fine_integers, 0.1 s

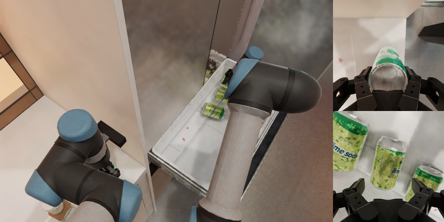R 687 -600 117, 15 20 -97, -92 38 -7, 85. L 383 68 407, 0 0 -100, -85 -52 0, 56. Camera 70 -8 1152, 50 -21 -84, -39 -92 0
68659,-59978,11728,-16242,24028,1155,8453,38338,6776,40747,27371,-15355,-17,5571

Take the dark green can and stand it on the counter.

68786,-60167,11189,-15822,24517,1056,8500,38337,6779,40269,27372,-15376,-12,2979
